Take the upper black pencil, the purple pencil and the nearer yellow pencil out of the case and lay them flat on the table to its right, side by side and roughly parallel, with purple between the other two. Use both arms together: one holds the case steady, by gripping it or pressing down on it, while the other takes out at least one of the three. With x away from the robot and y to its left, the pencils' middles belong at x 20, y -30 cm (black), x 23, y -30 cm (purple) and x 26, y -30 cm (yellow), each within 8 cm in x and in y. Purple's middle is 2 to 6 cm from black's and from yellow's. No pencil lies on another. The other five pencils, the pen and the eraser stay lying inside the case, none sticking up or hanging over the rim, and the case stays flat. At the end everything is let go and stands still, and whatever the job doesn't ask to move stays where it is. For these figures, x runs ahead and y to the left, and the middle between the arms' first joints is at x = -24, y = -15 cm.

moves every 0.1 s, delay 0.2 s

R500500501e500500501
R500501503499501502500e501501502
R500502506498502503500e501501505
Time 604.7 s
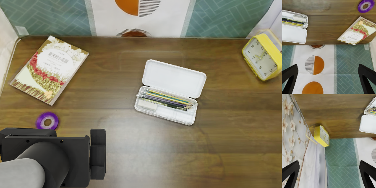C566 R599586271500583556400498503089e637581184 L473587270499583556400499500089e432579183

R500502509498503504500e502502508
R500502512498503505500e503502510
R498504513497503506500e503502513
R496504515496503507500e503502515
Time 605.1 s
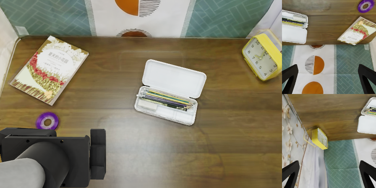C566 R598589274495586551401491505089e638581188 L473587270499583556400499500089e432579183

R494503516496503508500e504501517
R493502516495504507500e503500518
R490503515494503508500e503499519
R488503515494502507500e503498520
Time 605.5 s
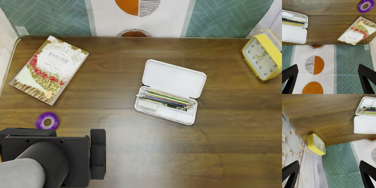C566 R595591280487589545402481510089e639581193 L473587270499583556400499500089e432579183

R485503514494502507500e502498521
R482502512493501506500e502496521
R481501510493501506500e502495521
R481500509493501504500e501494520
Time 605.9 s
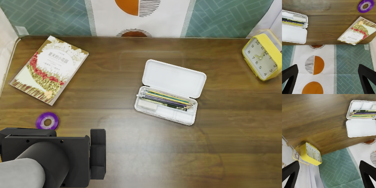C566 R588595284477591534405471514089e640580201 L473587270499583556400499500089e432579183

R479501506493500504500e500494520
R480500503493499503500e500493518
R480499501493499502500e499493517
R482499500494499501500e499493515
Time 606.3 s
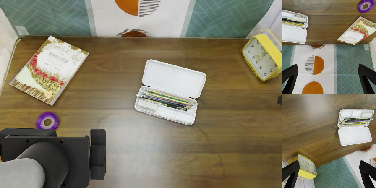C566 R579597286471593520407467518089e641577209 L473587270499583556400499500089e432579183

R484499499495499501500e499493513
R486499498496499500500e499494510
R488499498497499500500e499495509
R492499499498499500500e499496506
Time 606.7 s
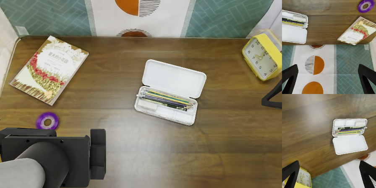C566 R572598285469594512407467519089e640574214 L473587270499583556400499500089e432579183

R496499500e499498504
R498498501e499500502
hold
hold
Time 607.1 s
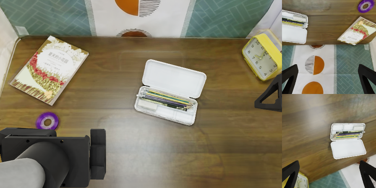C566 R571598285469595510407468519089e640573216 L473587270499583556400499500089e432579183

hold
hold
hold
hold
hold
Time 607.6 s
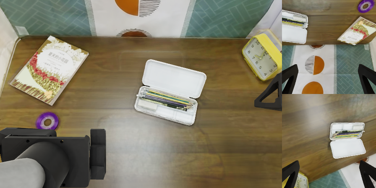C566 R570598285469594510407467519089e640574216 L473587270499583556400499500089e432579183

R493505502498506500460 L503507504500501499460
R486509505498511500460 L506514507499502498460
R475515509498517501460e499491507 L513528513499504495460
R467518513497523501460e502440513 L518536520499505494460
R468519514497525500473 L523547524498506492461
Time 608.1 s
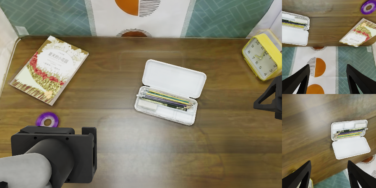C566 R562604287469595511413468538030e639570219 L476596274505584554400504504030e431579185

R472516521500529497489e488479525 L526550528499507492478
R467518521500529498500e479517531 L527553528498509492500e491491526
R461516518499525501500 L528553528498509492500
R465519518498525502500 L527550530499508492500
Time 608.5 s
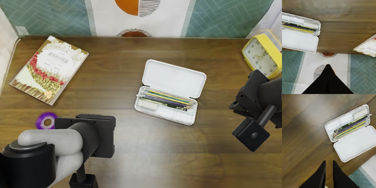C566 R552613291477596516430472566010e635566226 L485616284519584550402515511000e429577192

R464523515497524502500e465522535 L527551530499509492500
R465525514496524502500e461511536 L525555526497509493500
R468521520499525501500 L526553524497509493500
R468522520499525501500 L523547522498505497500e522471568
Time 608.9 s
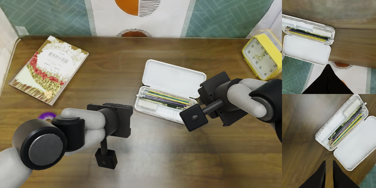C566 R539625296483597517460477589010e621578239 L495635297535581547406528521000e428568211

R467527515497524501500 L520544517498502500500e527480561
R471530514496524501500e450514523 L518532511498503501500
R472530515497524501500e450515518 L513523514
R476532515497524501500 L509518507
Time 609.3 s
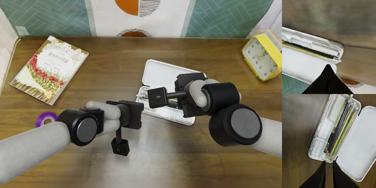C566 R529636304490598520496480598010e603585250 L503652306539581544408531525000e436560233

R478535513497524502500 L508515501e515493521
R486536509497514502500 L503508500e512488516
R491531509499504501500
R495522506 L502495503
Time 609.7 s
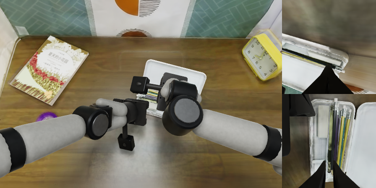C566 R521649310495598518525483595010e587592253 L505659307539582543408531524000e441558241

R499516503 L501497501e510486510
R499508502 L502499500e509487510
R501504502
R501503501
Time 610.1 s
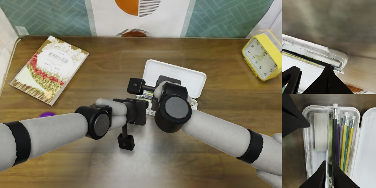C566 R520655312495598518525484595010e582597251 L506657308539581544408531525000e444555244

R501502501 L497501499
R502502501 L498501499
R502502501
R502502501
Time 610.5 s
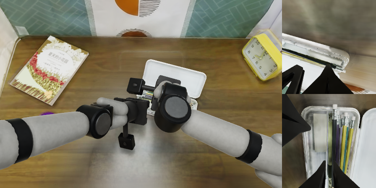C566 R520655312494598518525484595010e582597251 L505657308539581544408531525000e444554245

R502502501
hold
hold
hold
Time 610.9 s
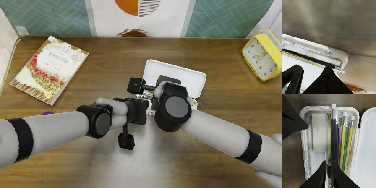C566 R520655312494598518525484595010e582597251 L505657308539581544408531525000e445554245

hold
L501504500
R500501501 L502507501
R500503502 L501508501e509498509
R500505502 L500509499e510497510
R498504502 L498507498
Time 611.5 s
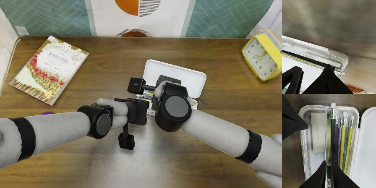C566 R521657313495598518525484595010e582598251 L506660308540581543408532525000e446554247

R497503502500499500500 L499502500
R498502502 L498502499
R498502502 L498503499
R498501502 L498503499e504498503
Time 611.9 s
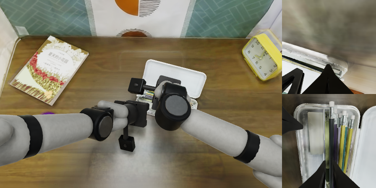C566 R521658313495598518525484596010e581598251 L506661307540581543408532525000e448554248

R498500501 L498503499e504497504
R498499500 L498504498
R498499500 L498503498
R498499500 L498503498
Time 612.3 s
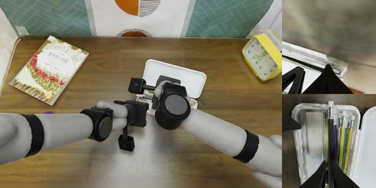C566 R521659314495598518525484596010e581599251 L505661308540580544409532526000e449553249

R498499500 L498503499
R498499500 L498503499
L498503498
L498503498
L498503499
L498502499
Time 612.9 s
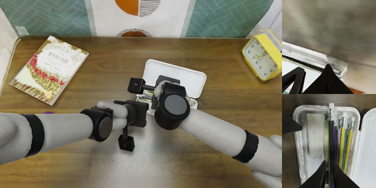C566 R520658314495598518525484596010e581599251 L505661308540580544409532526000e449553249

L499502498
R500502502 L499502498
R500504503 L498502499
R501506502 L498502499
R500507501 L498502499
R500506501 L498502499
R500504501 L499502499
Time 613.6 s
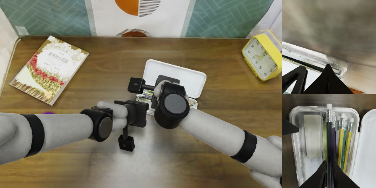C566 R520660315495598518525483596010e580599250 L505661308540580544409532526000e449553249

L498502499
L498502499
L498502499
L498502499
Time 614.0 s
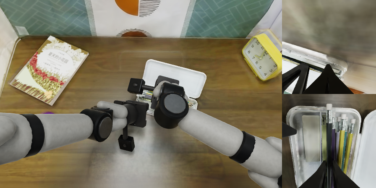C566 R520661315495598518525484596010e580600250 L505661308540580544409532526000e449553249

L498502499
L499502499
L499502499
L499502499
R500500500500500500495 L499502499
R500500500500500500495 L499502499
R500500500500500500495 L499502498
L499502498
L499502499
L498502499
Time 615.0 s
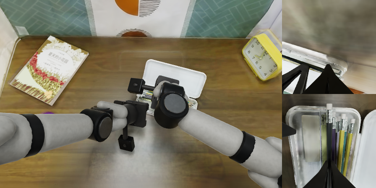C566 R520661315495598518525483595004e580600250 L505661308540580544409532526000e449553249

R500498499500500500506 L498502499
R501496499 L499502499
R501492499 L498502499
R502488499 L498502499
R503485499 L499502499
R504485499 L499502499
R503491498 L498502499
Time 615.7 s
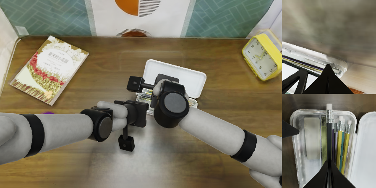C566 R520657315494598519525483595004e580598251 L505661308540580544409532526000e449553249

R502497498 L499502499
R502501497 L499502499
R502501497 L499502499
R502501497 L499502498
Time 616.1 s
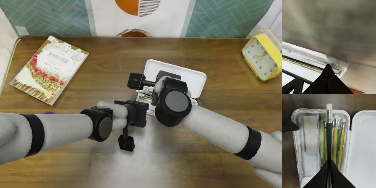C566 R520654315494598520525482595004e581597252 L505661308540580544409532526000e449553249

R502501497 L499502498
R501500499 L498502499
L498502499
L498502499
L498502499
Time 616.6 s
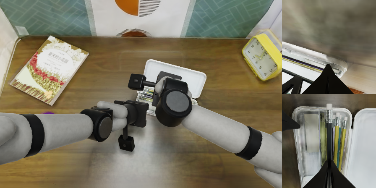C566 R521655315494598519525483595004e583596252 L505661308540580544409532526000e449553249

L498502499
R506496499 L498502499
R511492498 L499502499
R528488497500498500500 L499502499
R541487494500496499500 L498502499
R558492494500494498500 L498502499
R565497492500493498500 L499502499
